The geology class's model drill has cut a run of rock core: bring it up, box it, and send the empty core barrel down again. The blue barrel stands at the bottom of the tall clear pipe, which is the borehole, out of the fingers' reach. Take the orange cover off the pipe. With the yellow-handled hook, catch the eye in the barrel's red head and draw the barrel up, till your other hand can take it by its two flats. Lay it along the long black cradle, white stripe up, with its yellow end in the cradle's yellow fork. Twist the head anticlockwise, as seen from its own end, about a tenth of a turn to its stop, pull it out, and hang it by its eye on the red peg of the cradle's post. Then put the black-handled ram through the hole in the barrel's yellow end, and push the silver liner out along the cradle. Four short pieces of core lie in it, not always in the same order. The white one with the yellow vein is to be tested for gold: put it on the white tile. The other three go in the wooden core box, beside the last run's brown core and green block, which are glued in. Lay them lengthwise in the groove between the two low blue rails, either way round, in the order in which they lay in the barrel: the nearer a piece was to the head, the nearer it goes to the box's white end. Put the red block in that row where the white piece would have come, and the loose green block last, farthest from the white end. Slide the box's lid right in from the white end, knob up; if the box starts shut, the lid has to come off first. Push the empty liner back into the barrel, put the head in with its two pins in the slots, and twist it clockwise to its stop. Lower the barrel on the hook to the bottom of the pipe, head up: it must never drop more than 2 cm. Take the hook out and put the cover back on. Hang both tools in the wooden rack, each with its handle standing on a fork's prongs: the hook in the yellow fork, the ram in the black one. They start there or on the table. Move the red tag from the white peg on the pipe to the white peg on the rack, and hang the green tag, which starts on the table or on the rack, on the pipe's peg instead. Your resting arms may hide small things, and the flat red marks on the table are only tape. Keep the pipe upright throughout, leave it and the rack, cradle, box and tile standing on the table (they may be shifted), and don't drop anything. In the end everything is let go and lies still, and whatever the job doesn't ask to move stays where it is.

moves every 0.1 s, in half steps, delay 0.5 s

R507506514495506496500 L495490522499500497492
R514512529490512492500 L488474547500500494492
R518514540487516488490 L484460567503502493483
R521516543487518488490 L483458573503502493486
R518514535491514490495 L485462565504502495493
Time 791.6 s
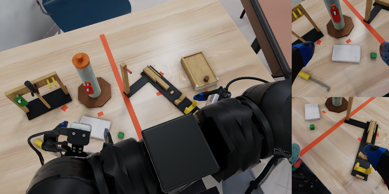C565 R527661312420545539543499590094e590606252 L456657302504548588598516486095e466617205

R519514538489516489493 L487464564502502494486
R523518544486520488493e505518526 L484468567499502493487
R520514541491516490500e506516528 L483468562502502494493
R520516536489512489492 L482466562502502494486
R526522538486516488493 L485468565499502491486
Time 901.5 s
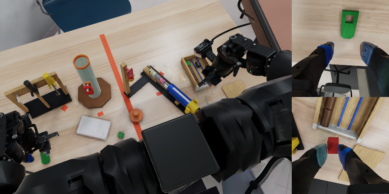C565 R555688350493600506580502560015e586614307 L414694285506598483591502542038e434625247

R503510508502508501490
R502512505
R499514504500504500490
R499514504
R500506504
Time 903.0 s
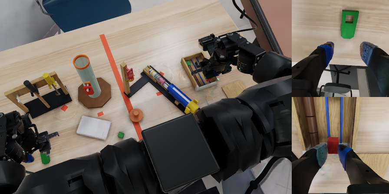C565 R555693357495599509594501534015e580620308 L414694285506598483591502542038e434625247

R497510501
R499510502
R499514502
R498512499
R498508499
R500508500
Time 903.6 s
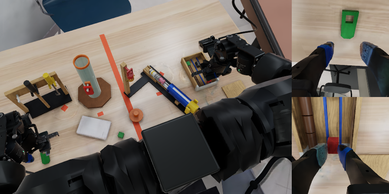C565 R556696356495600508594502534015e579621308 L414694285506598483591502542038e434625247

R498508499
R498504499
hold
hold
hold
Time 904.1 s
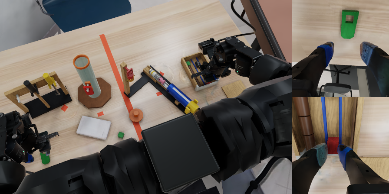C565 R556698356495600508594502533015e578622308 L414694285506598483591502542038e434625247

R499500502500502500506
hold
hold
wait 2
R500500500500500500514
R500500500500500500505
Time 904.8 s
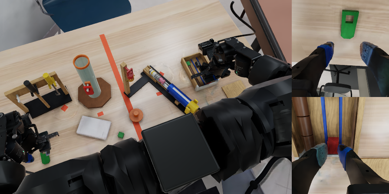C565 R556699356495600508594502533016e578622308 L414694285506598483591502542038e434625247

hold
hold
hold
hold
hold
R501490498
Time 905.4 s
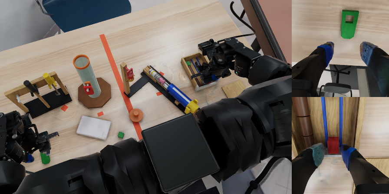C565 R556699356495600508594502533023e578622308 L414694285506598483591502542038e434625247

R503480497
R502454501
R500434500
R469442503504490501508
R442460500506482502508
R425470498505480504505
R447480498504486501500
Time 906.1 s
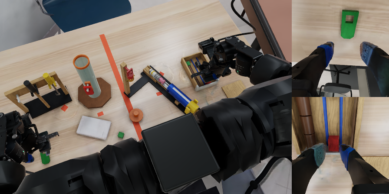C565 R556696356496600508594501533021e579621308 L414694285506598483591502542038e434625247

R448486501504486501507
R438486499502482501507
R422486496503480503500
R447488498504486501500
R449500497504486501500
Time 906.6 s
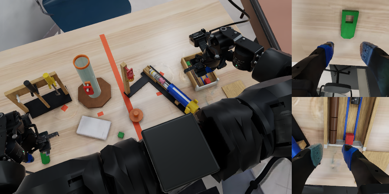C565 R546685356494599510591502542029e580619310 L414694285506598483591502542038e434625247

R446508500504484500500
R441508498502482501500
R457506500503486499500
R475504503502492501500
R479506498500494500500
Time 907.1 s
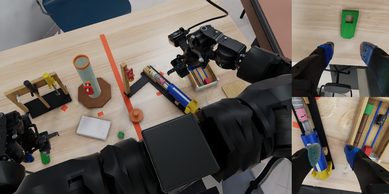C565 R532682356491599512584501554035e574621313 L414694285506598483591502542038e434625247

R480504501502494501500
R477504499502492501500
R482504501502494501500
R485502500
R487502501501496498500
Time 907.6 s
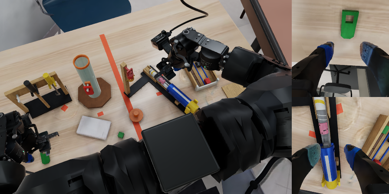C565 R521684355490599513578500563035e567624315 L414694285506598483591502542038e434625247

R485502500501494498500
R485502500
R493502501
hold
hold
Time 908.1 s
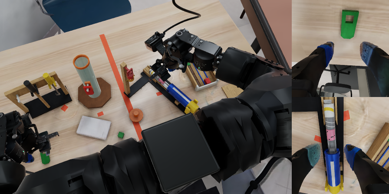C565 R516685355489598513575500566035e564625316 L414694285506598483591502542038e434625247

hold
hold
R503516497502498501500
R505528493
R506526490
